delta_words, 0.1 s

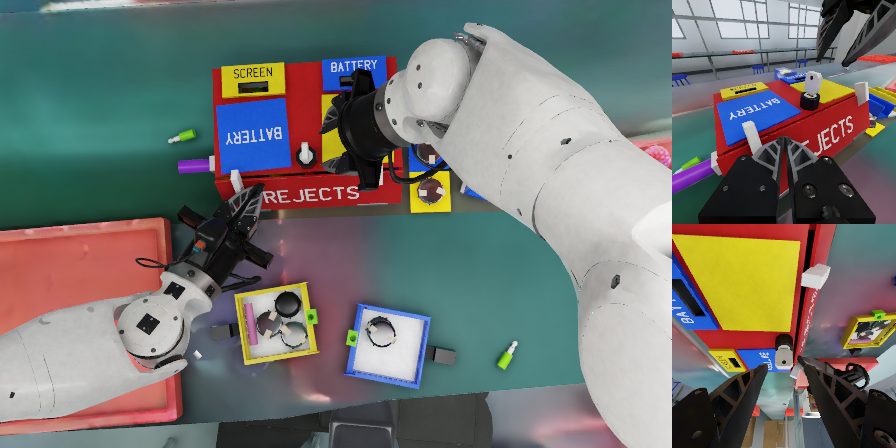R -53 682 170, -58 81 -2, 5 0 -100, 45. L -158 764 120, 45 41 79, 87 0 -50, 0. Camera 868, -5 99 9, 100 5 0

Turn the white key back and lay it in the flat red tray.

R left 5 down 6 tipaway 0 close 8 L down 1 away 2 tipaway 0
